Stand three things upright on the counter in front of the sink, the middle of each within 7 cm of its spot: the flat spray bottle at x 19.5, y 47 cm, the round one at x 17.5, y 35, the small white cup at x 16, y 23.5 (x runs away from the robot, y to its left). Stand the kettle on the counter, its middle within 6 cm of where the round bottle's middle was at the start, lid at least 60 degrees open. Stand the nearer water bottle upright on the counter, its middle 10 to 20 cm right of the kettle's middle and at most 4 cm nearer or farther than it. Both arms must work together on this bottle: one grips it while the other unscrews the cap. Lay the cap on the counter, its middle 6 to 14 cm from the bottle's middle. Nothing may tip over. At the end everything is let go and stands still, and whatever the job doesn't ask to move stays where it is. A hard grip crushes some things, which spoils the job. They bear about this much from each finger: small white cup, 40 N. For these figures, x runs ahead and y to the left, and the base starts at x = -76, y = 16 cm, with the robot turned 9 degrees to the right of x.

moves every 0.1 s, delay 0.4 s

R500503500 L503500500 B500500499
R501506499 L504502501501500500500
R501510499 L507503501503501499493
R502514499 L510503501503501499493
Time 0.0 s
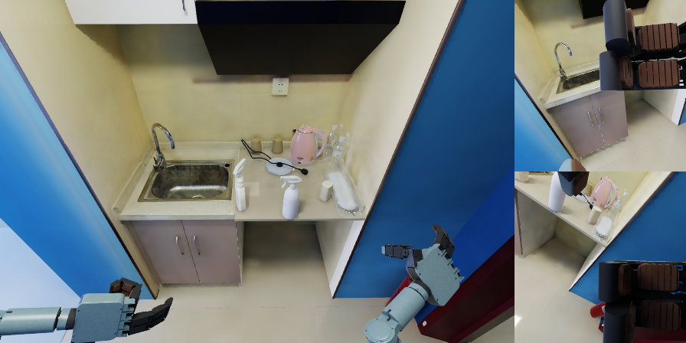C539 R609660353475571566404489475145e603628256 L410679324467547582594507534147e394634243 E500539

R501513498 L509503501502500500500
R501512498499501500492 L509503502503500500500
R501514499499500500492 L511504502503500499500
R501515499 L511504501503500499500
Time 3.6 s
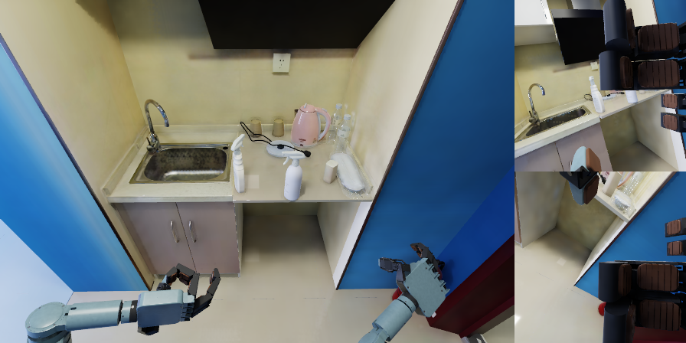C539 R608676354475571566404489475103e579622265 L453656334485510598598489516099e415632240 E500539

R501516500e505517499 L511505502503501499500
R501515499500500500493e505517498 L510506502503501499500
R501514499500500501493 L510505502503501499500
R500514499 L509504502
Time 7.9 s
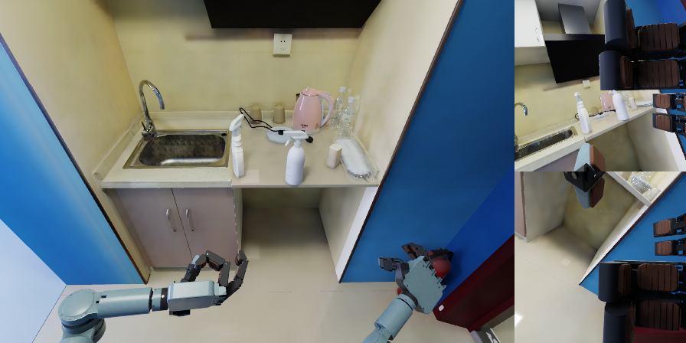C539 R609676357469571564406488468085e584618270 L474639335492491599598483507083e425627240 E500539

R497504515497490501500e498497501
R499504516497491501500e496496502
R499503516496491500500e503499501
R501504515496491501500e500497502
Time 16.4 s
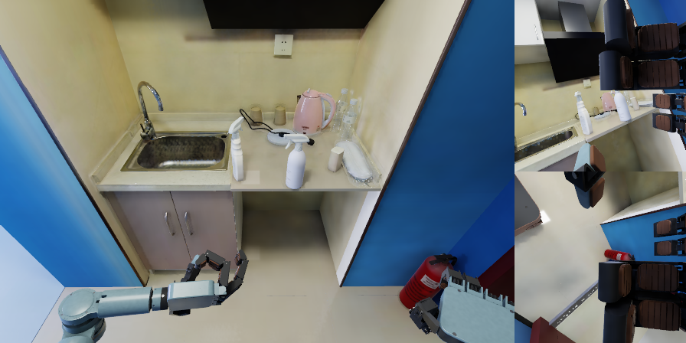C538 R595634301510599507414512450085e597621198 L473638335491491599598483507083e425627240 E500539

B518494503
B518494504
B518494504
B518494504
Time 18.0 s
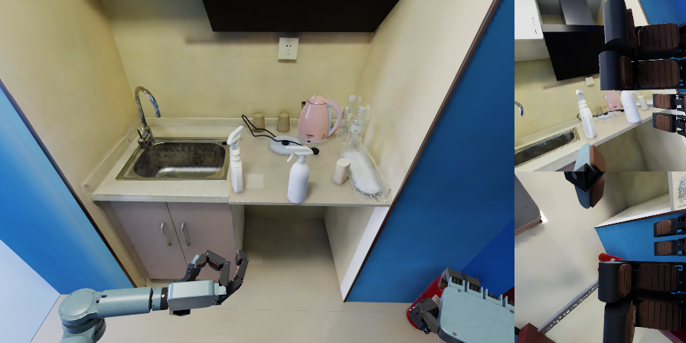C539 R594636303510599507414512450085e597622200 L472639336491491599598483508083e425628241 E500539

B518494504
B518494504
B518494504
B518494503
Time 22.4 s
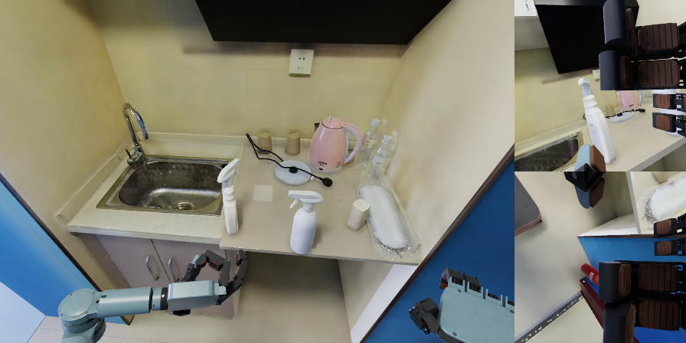C539 R594641301510599507414512450085e597627197 L473644334491491599598483508083e425633239 E500539

B518494504
B518494504
B518494503
B518494503
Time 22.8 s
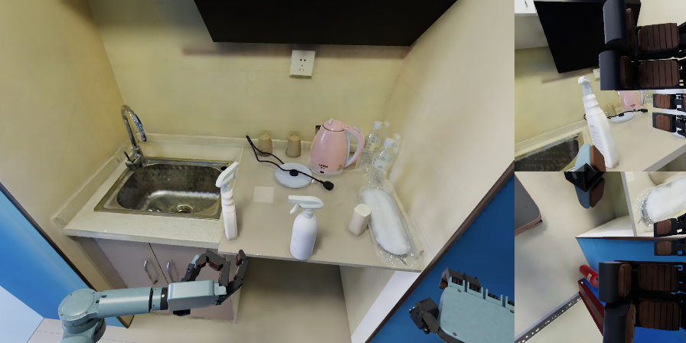C539 R597635307510599507415512449085e600621204 L475638340490491599598483508083e428627244 E500539

B518494504
B518494504
B518494504
B518494504
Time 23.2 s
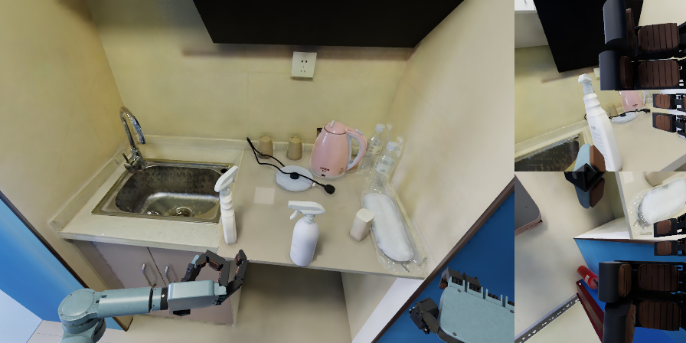C539 R593634304510599507414512450085e595620201 L471637338491491599598483507083e423626243 E500539

B518494503
B518494503
B518495503
B518494504
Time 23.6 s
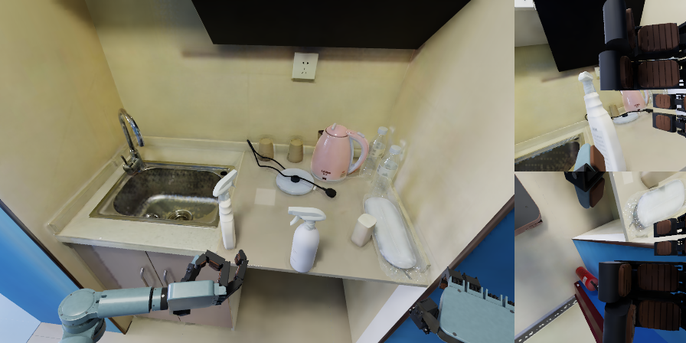C539 R596635304510599507414512450085e599621200 L474638336490491599598483508083e426627241 E500539

B518494504
B518494504
B518494504
B518494503
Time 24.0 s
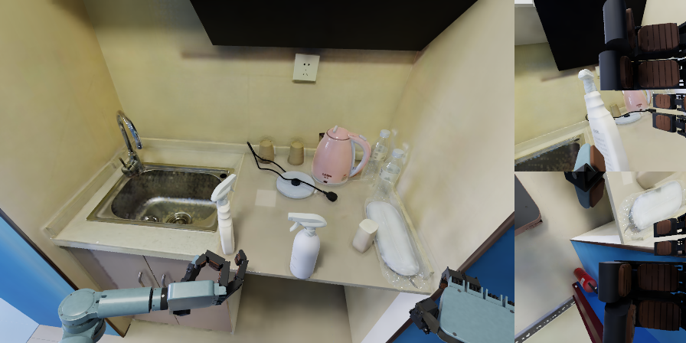C539 R596634308510599507414512450085e599620205 L475637342491491599598483508083e427626246 E500539

B518494503
B517494503
B517494504
B513496503
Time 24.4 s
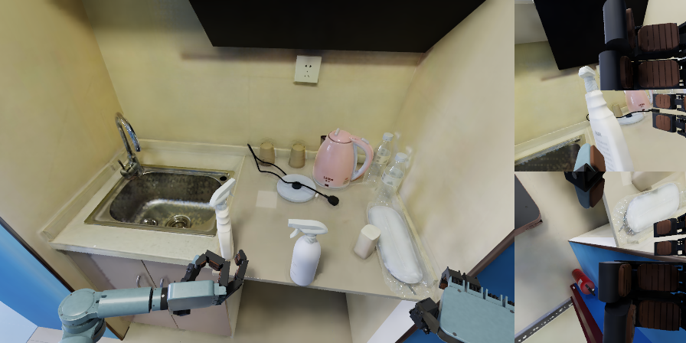C539 R596637303510599507414512450085e598623200 L474640336490491599598483508083e426629240 E500539

B508497502
hold
hold
hold
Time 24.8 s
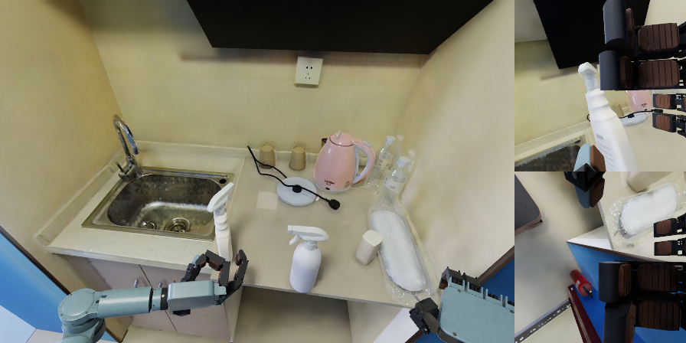C539 R597638304510599507414512450085e599625200 L475642338491491599598483507083e427631242 E500539

hold
L501500506
L501499511
L501498513501500500495
L501499514501500500495
L501499513
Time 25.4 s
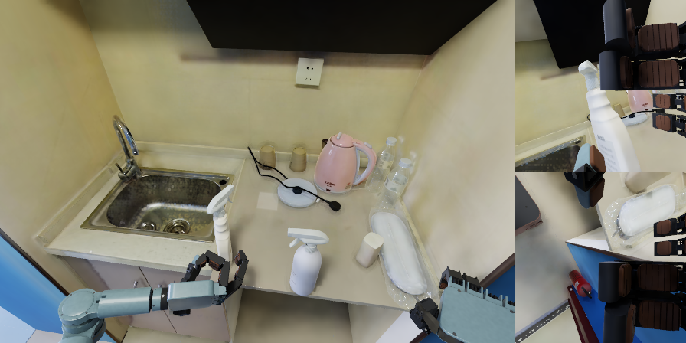C539 R596638303510599507414512450085e598625200 L475642338491491599598483507083e427631243 E500539

L502499513
L502500513
L501500509
L501500509
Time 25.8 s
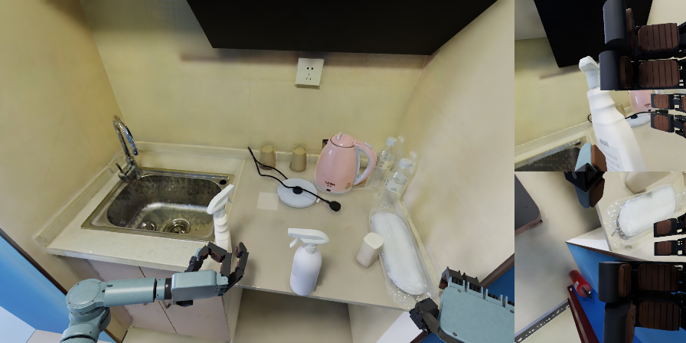C539 R596638303510599507414512450085e598625200 L476642343491491599598483507079e427630248 E500539

L502501512
L502500514500500501494
L501500514500500501494
L501500513
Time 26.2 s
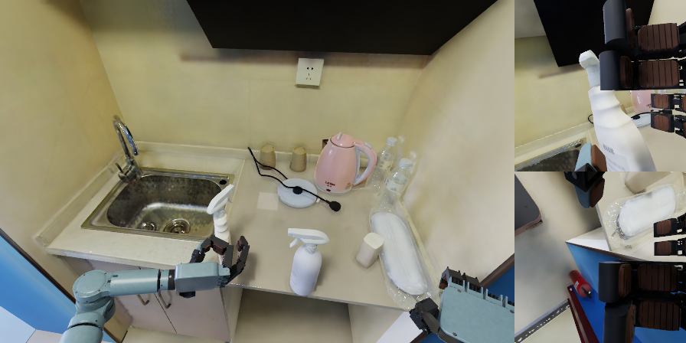C539 R596638303510599507414512450085e598625200 L476642348491491599598483507079e426629253 E500539

L502500514
L501500508
L501500506
L501501508
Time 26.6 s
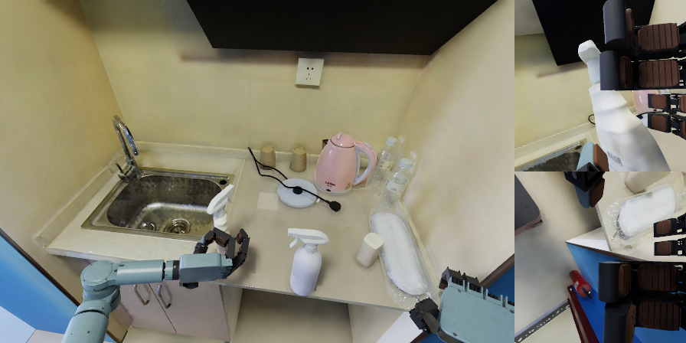C539 R596638303510599507414512450085e598625200 L477642355491491599598484507072e426628258 E500539

L500500505500500499460
L500500501500500500460
L500500500500500500482
L500500500500500500484
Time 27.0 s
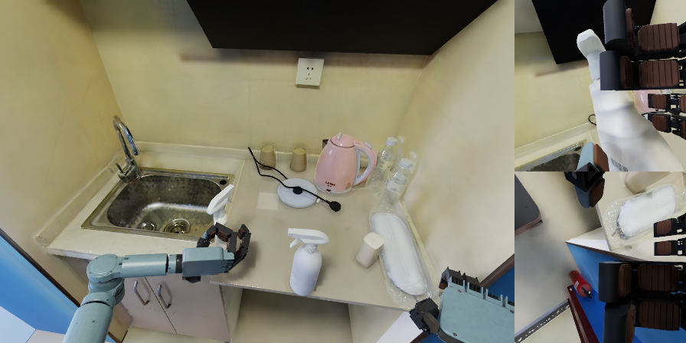C539 R596638303510599507414512450085e598625200 L478642357491491599598484507072e426627261 E500539

L500501500500500500486
L500500500500500500486
L500500500500500500487
L500496500
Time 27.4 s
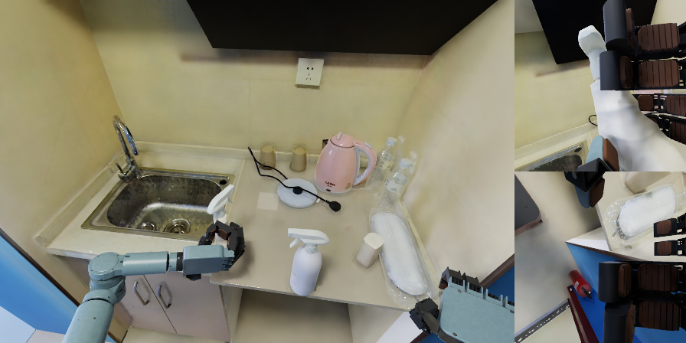C539 R596638303510599507414512450085e598625200 L478642358491491599598483507037e426626262 E500539

L500492500
L500489500
L500487500
L500490500
L500490500
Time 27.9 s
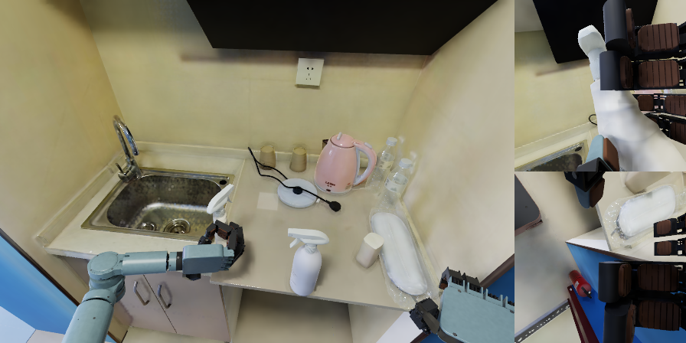C539 R596638303510599507414512450085e598625200 L477641358491492599598484508037e426626262 E500539

L500487500
L500489501
L501491501
L501491500
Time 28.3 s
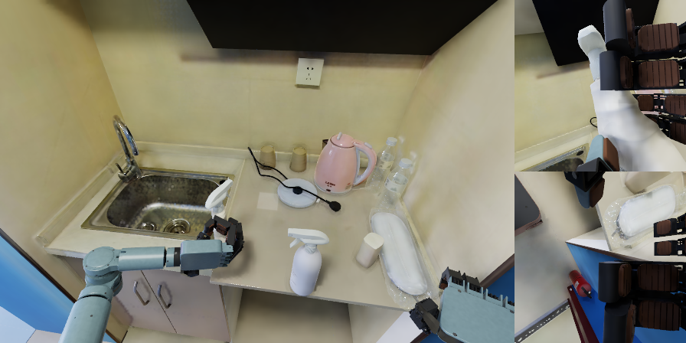C539 R596638303510599507414512450085e598625200 L477636358491492599598484508037e427626262 E500539

L500495500
hold
hold
hold
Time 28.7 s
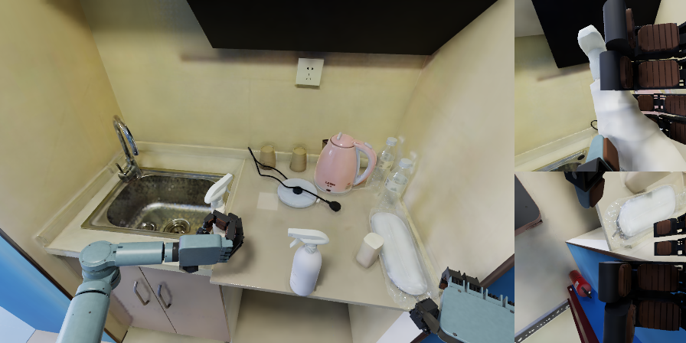C539 R596638303510599507414512450085e598625200 L477632358491492599598484508037e427626263 E500539

L496501502500498500490e498502498
L483503507501495500490e488506496
L466507512502491501490e476510493
L451510515503487501490e465512490
L438510516503485500490e456512486
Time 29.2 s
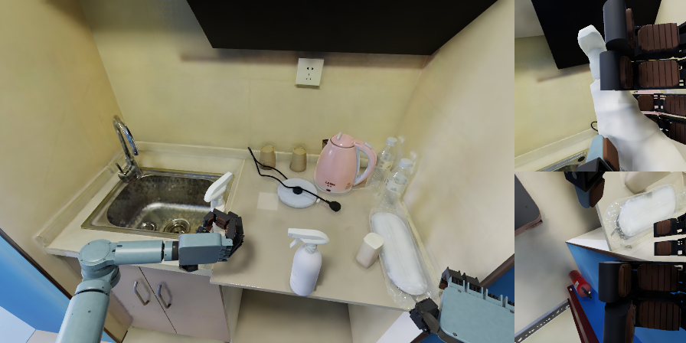C539 R596638303510599507414512450085e598625200 L477631358490492599598483509037e425626262 E500539

L429510514502484501490e448510485
L424508511502483501490e443506482
L419505508501482500490e440500481
L420505505499483499490e441494481
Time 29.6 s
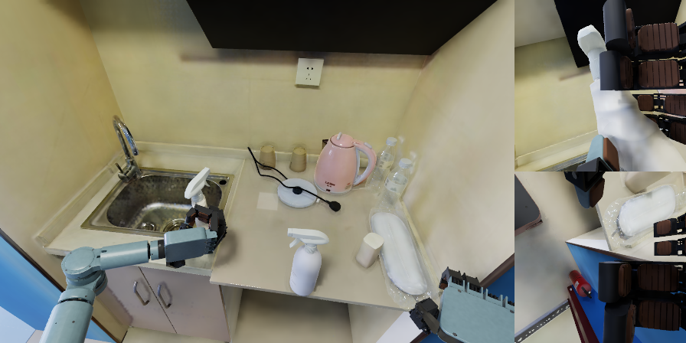C539 R596638303510599507414512450085e598625200 L457633365472488595595482526037e412629259 E500539

L422504503499484499490e443489483
L429504500497485500490e449485484
L436503498496486500490e455482487
L447502498497489500490e463483489
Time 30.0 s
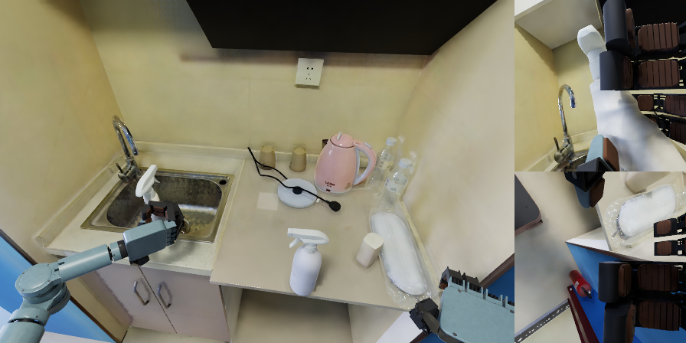C539 R596638303510599507414512450085e598625200 L422635369447487583584480551037e389630251 E500539

L462503497497492500490e474486493
L478502498498495501490e485491496
L493501499e495497499
hold
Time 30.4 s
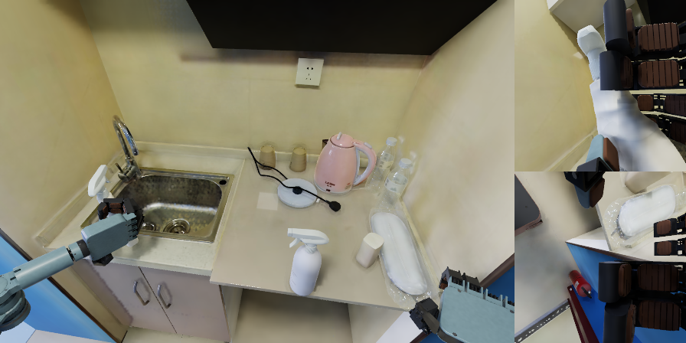C539 R596638303510599507414512450085e598625200 L394636369430491571571481568037e370624246 E500539

hold
hold
hold
L500503500
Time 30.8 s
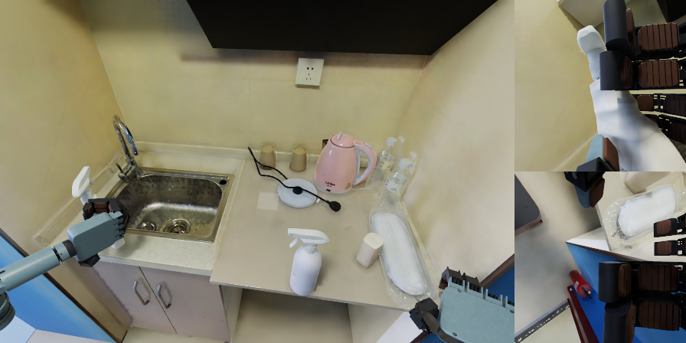C539 R596638303510599507414512450085e598625200 L389636369427492568568483571037e365621244 E500539

L500505500
L500508500
L500511500
L500512500
L500511500
L500509500
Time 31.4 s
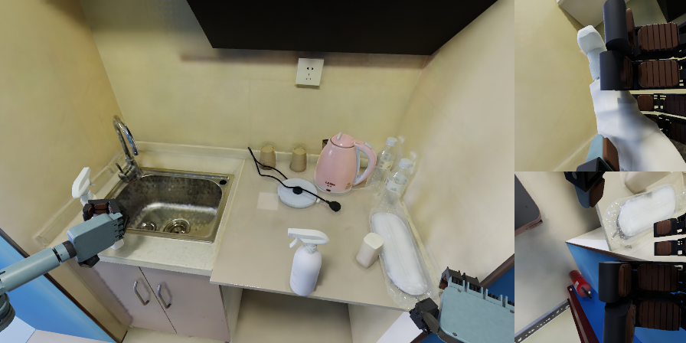C539 R596638303510599507414512450085e598625200 L388638369427491568568484571037e366622244 E500539

L500507500
L500503500500500499534
L500501500500500499534
L500501500500500500519
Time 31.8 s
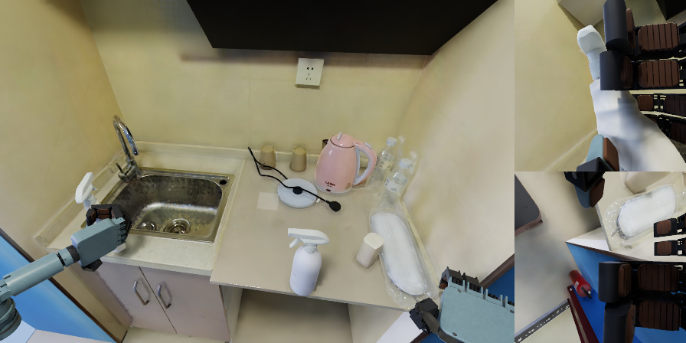C539 R596638303510599507414512450085e598625200 L388642369427491568568484571037e368623244 E500539

hold
hold
hold
hold
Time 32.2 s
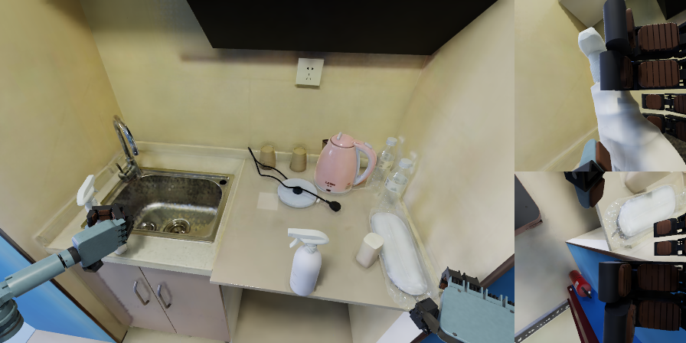C539 R596638303510599507414512450085e598625200 L388643369427491568568483571061e369624244 E500539

L502498497500500500505
L504497493500500500505
L505497490500500500508
L506496489500500500506
L505497491
L505497491500500500508
L505496491500500500507
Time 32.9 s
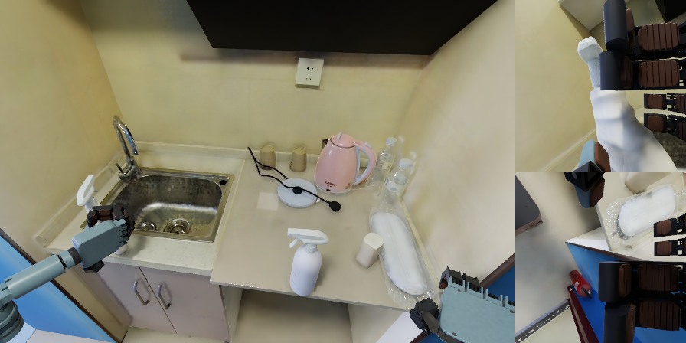C539 R596638303510599507414512450085e598625200 L390641367427491568568482571067e369624242 E500539

L504496492
L504493493500500501509
L505490494500500501509
L504491495500500500505
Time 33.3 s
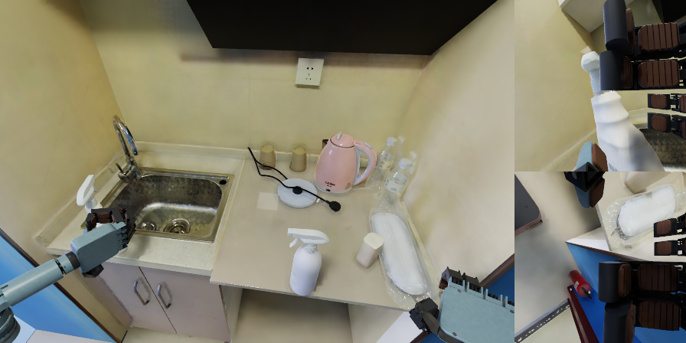C539 R596638303510599507414512450085e598625200 L393639363427491568568482571075e367623238 E500539

L503491496500501500510
L504489496500501501510
L504490496500500501505
L504490496500500500506
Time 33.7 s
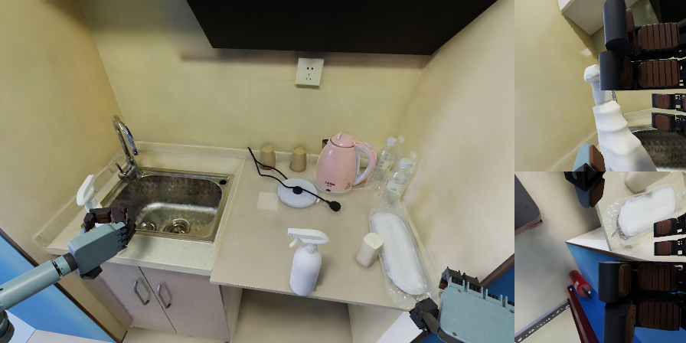C539 R596638303510599507414512450085e598625200 L394636360427491568568482571082e364621236 E500539

L503490497500500500506
L502495499
hold
hold
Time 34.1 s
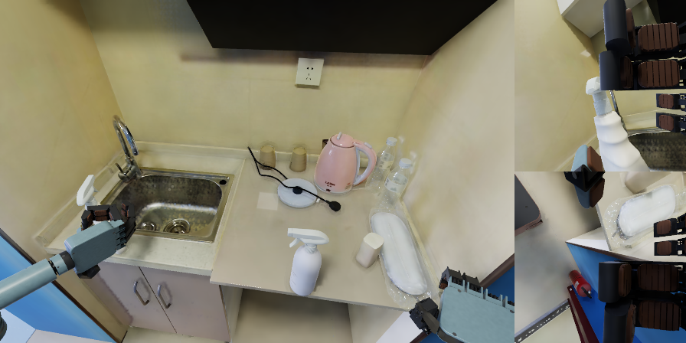C539 R596638303510599507414512450085e598625200 L396631358427492568568482571093e361619236 E500539

hold
hold
L505504499500501501500e503503500
L520512498501505505500e509507501
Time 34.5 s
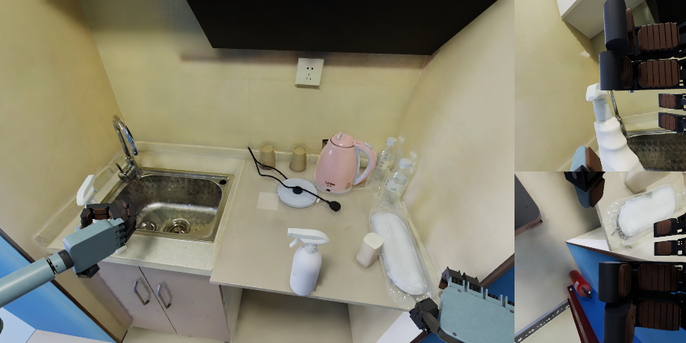C539 R596638303510599507414512450085e598625200 L397630358427491568568483571095e360618236 E500539

L542520496502511509500e517512505
L566526493503516512500e524515508
L590527487506522515500e530517513
L610523477509528516500e534516516
L625515466512533516500e538515519
L630506453516536515500e539512522
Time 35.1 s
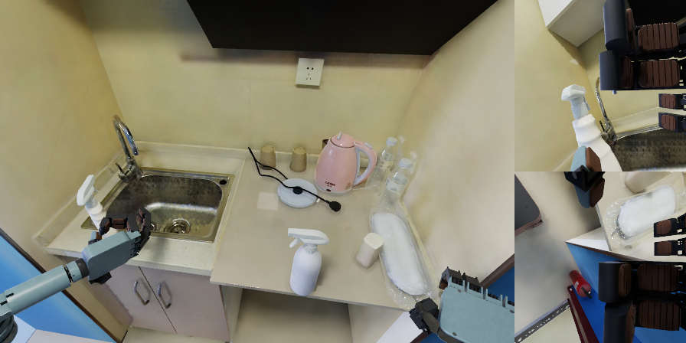C539 R596638303510599507414512450085e598625200 L414638356441479578580492559096e367622239 E500539

L624498442519537513500e537508522
L610495435519536512500e534505521
L588494438518531510500e529502519
L560495450515523506500e521500514
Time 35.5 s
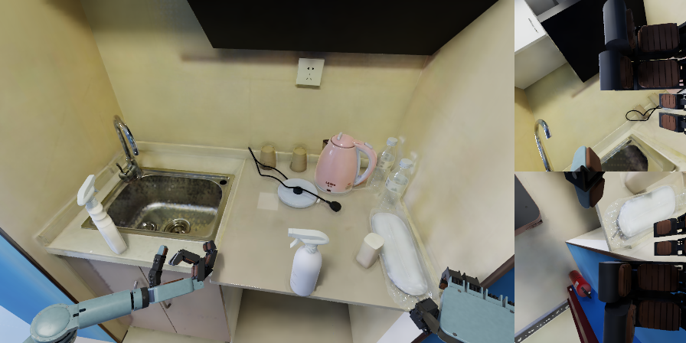C539 R596638303510599507414512450085e598625200 L466645341492453588599509514096e381628246 E500539

L533497470509514504500e512500509
L512499489503505501500e505500503
L502500499
hold
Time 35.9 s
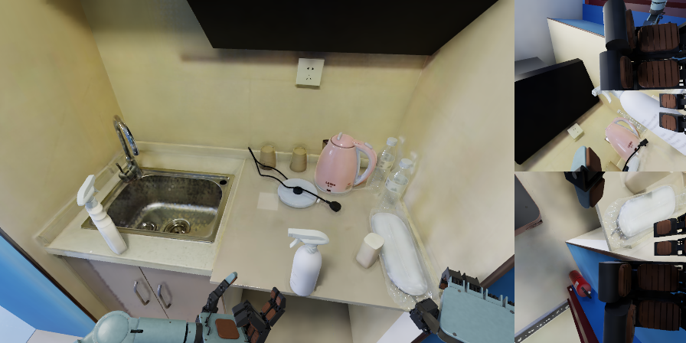C539 R596638303510599507414512450085e598625200 L504644315538434565593526473097e392629253 E500539

hold
hold
L506499502496497498500e507502498
L521498508486490490500e525505492
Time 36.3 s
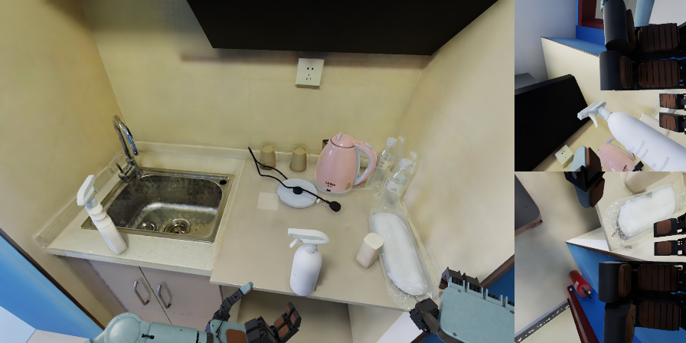C539 R596638303510599507414512450085e598625200 L507644312541433561591528469097e396629254 E500539

L537498511475484483500e546506484
L545502511466480480500e559503478
L545506507465479481500e561497477
L539508500469483485500e552493481
L524506497480490491500e531493488
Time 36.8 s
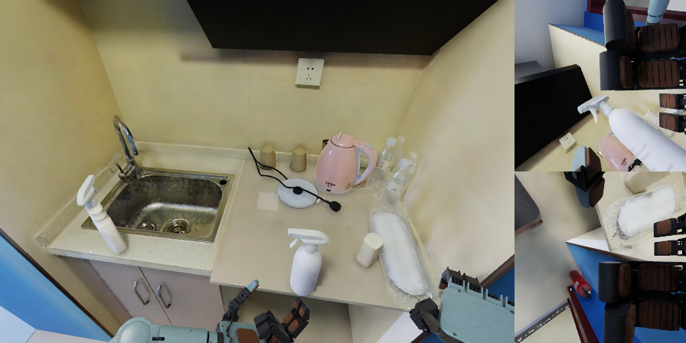C539 R596638303510599507414512450085e598625200 L515643316523443579597509479097e405630251 E500539

L510502498492496496500e513497495
L502500499
hold
hold
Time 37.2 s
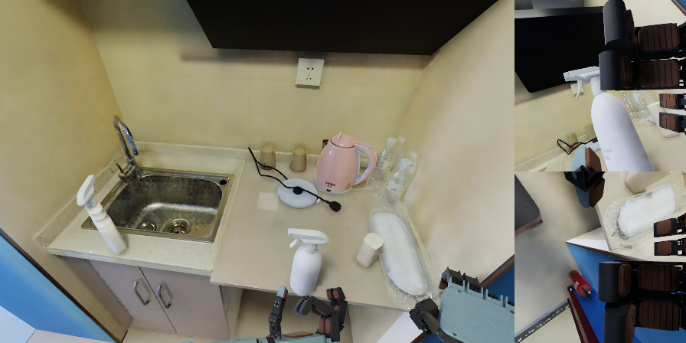C539 R596638303510599507414512450085e598625200 L531646317491481598598483506097e424629244 E500539

hold
L500500505
L500499509
L500498512
L500499513
L500499508
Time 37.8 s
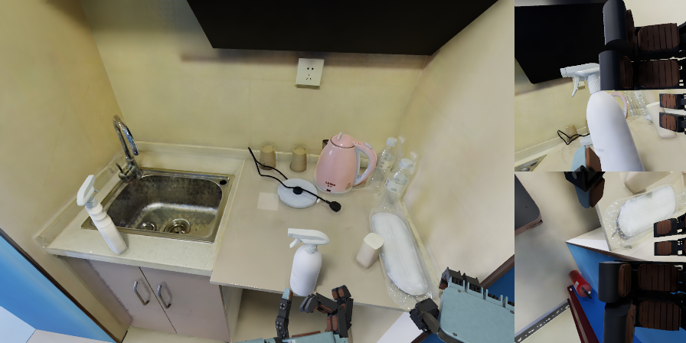C539 R596638303510599507414512450085e598625200 L531646318490483598598482507097e427628244 E500539

L500499508
L500500511
L501499512500500500496
L501499512
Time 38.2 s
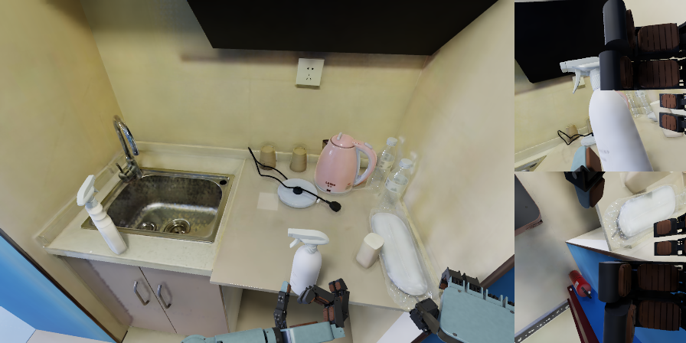C539 R596638303510599507414512450085e598625200 L531646322490482598598483507097e428628247 E500539

L501499512
L501499512
L501499512500500500495
L501500513500500500495
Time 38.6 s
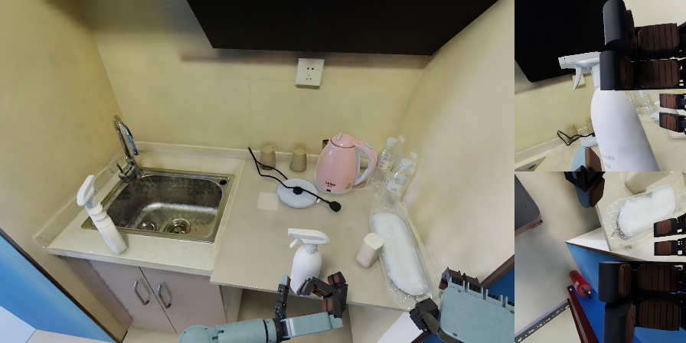C539 R596638303510599507414512450085e598625200 L531645328490483598598483507096e429626250 E500539

L501499510
L500499507
L500500503500500500460
L500500501500500500460
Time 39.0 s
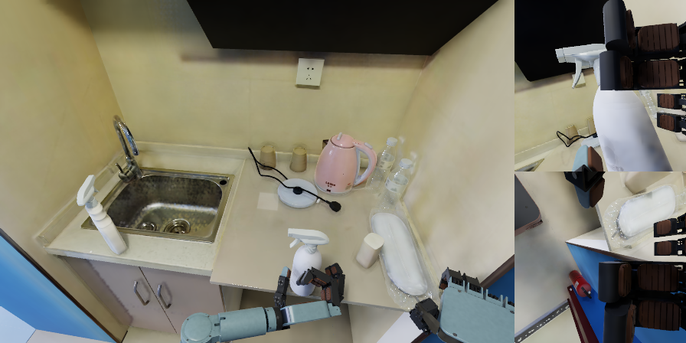C539 R596638303510599507414512450085e598625200 L532645332490483598598483507090e431625253 E500539

L500500500500500500486
L500500500500500500487
L500500500500500500487
L500496500
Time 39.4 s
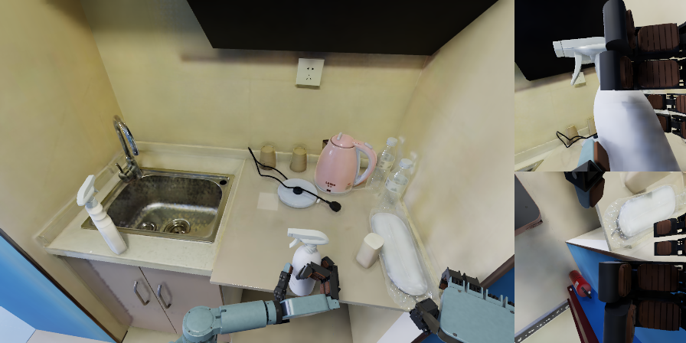C539 R596638303510599507414512450085e598625200 L532645334490483598598483507066e432625255 E500539

L500492500
L500489500
L500487500
L501489501
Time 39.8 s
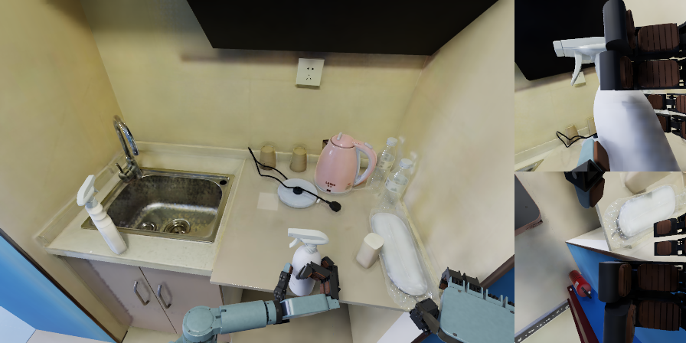C539 R596638303510599507414512450085e598625200 L532644334490484598598483508066e431625256 E500539

L500489501
L500487500
L500490500
L500491500
